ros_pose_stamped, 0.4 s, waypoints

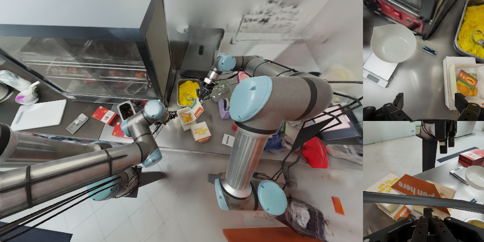R 524 -81 177, -61 42 -67, 57 82 0, 1. L 375 126 185, 27 -1 -96, 41 -90 12, 87. Camera 80 -1 866, 39 5 -92, 5 -100 -3
right_pose: {position: {x: 0.5243, y: -0.0807, z: 0.1766}, orientation: {x: -0.271, y: -0.874, z: -0.120, w: 0.386}}
right_gripper: {position: 0.0005}
left_pose: {position: {x: 0.3749, y: 0.1260, z: 0.1850}, orientation: {x: 0.967, y: 0.218, z: 0.131, w: 0.033}}
left_gripper: {position: 0.0867}

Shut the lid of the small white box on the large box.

right_pose: {position: {x: 0.4747, y: 0.0215, z: 0.1542}, orientation: {x: -0.271, y: -0.873, z: -0.120, w: 0.387}}
right_gripper: {position: 0.0002}
left_pose: {position: {x: 0.3598, y: 0.1431, z: 0.1931}, orientation: {x: 0.967, y: 0.218, z: 0.131, w: 0.031}}
left_gripper: {position: 0.0876}
